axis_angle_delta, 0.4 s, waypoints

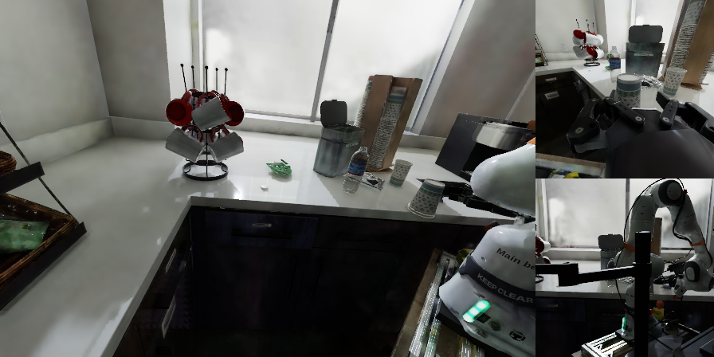R 287 147 102, -10 99 -12, 100 10 -2, 88. Camera -655 160 392, 68 60 -42, 70 -71 11

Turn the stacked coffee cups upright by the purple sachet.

position: -1.0 -1.4 -0.5; rotation: 0.49 0.34 0.80 2.4
